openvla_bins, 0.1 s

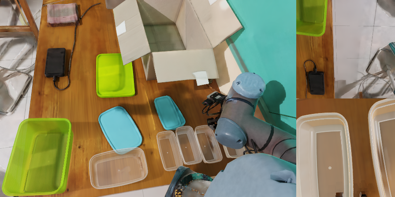R 281 120 803, 6 50 86, -100 6 4, 22. L -464 -44 373, -19 2 98, -97 12 -19, 88. Camera 758, 10 -50 -86

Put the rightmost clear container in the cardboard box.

128 128 128 128 128 128 0 128 128 128 128 128 128 255
